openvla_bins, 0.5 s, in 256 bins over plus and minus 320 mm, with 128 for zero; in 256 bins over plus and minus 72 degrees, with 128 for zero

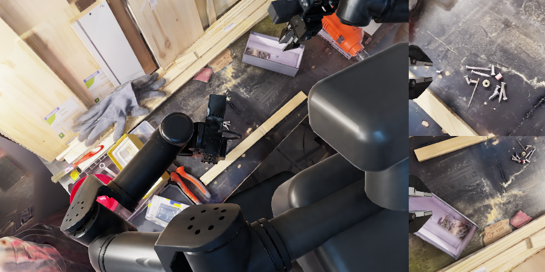R 239 -269 918, -25 34 91, -31 -92 26, 20. L 19 55 930, 0 25 97, 99 13 -4, 16. Camera 956, 0 -27 -96

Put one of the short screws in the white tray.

128 128 128 128 128 128 45 128 128 129 128 128 128 38
